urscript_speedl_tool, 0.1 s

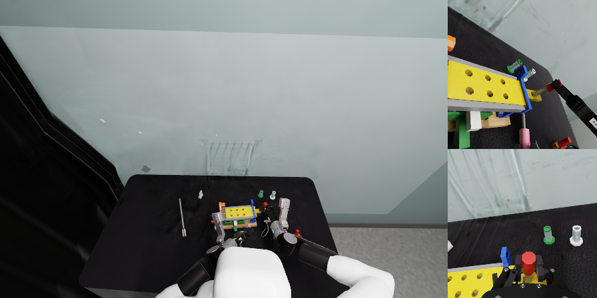R 247 1041 606, -19 33 93, 96 25 11, 18. L 145 1081 492, 58 43 69, 70 -70 -15, 14. Camera 1197, 2 71 70, 100 -3 0

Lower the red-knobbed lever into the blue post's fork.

speedl(in_tool([0.000, -0.004, -0.001, 0.00, 0.00, 0.00]), a=5) # right
rq_move(255) # right
speedl(in_tool([0.000, 0.000, 0.000, 0.00, 0.00, 0.00]), a=5) # left
rq_move(255) # left
